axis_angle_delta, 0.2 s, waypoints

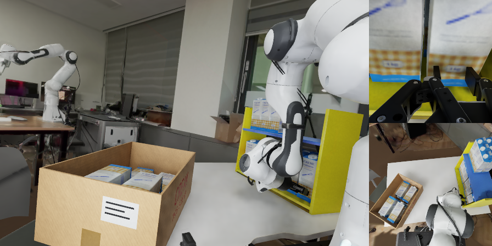R 472 -389 67, 4 -94 -34, -100 -7 6, 39. Camera -176 382 359, 96 -29 -7, -28 -95 12

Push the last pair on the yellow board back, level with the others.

position: 0.3 -2.7 0.0; rotation: -0.23 0.95 0.20 1.4; gripper: 4.0
